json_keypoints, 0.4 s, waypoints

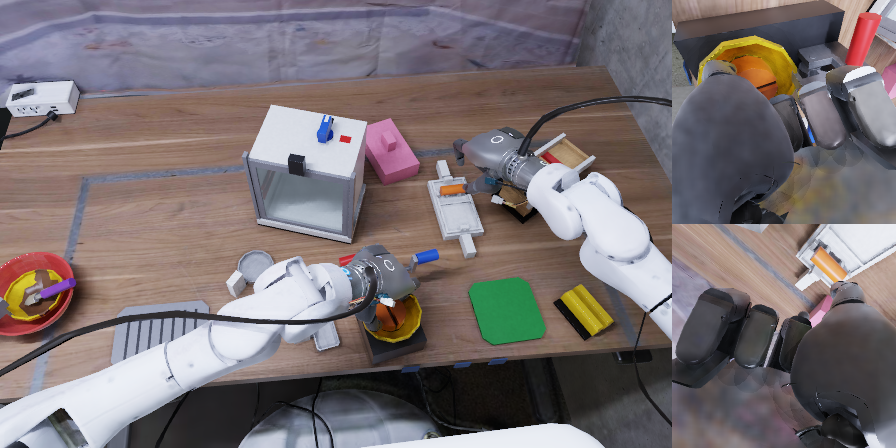R 610 -272 114, 31 1 -95, -95 -5 -31, 37, tips -34 -134 249, -32 -181 250, -8 -135 152, 11 -139 143, 32 -146 135. L 362 -86 87, 0 0 -100, 72 -69 0, 50, tips -25 137 243, -24 197 242, 0 141 147, 18 145 139, 35 150 128. Camera 36 32 885, 53 -5 -84, -10 -100 0
{"right": {"points": [573.0, -273.7, 227.6, 637.3, -271.1, 122.4, 583.4, -273.7, 104.7], "thumb": [-33.9, -133.9, 248.8], "index": [-31.5, -181.1, 250.3], "middle": [-8.5, -135.2, 151.7], "ring": [11.0, -138.6, 142.8], "little": [32.4, -145.6, 135.1]}, "left": {"points": [361.9, -86.4, 207.1, 387.0, -110.5, 87.1, 336.4, -62.1, 87.2], "thumb": [-25.0, 137.3, 242.9], "index": [-24.3, 197.2, 242.4], "middle": [0.2, 141.4, 146.7], "ring": [17.7, 144.8, 138.9], "little": [35.5, 150.3, 128.5]}}

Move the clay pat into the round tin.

{"right": {"points": [573.0, -273.7, 227.7, 638.8, -271.0, 123.0, 582.0, -273.8, 104.3], "thumb": [-33.9, -134.1, 248.7], "index": [-31.4, -180.8, 250.2], "middle": [-8.5, -135.3, 151.6], "little": [32.3, -145.7, 135.0]}, "left": {"points": [347.3, -69.1, 282.7, 356.7, -76.8, 162.7, 338.5, -61.7, 162.7], "ring": [17.7, 144.9, 138.9]}}
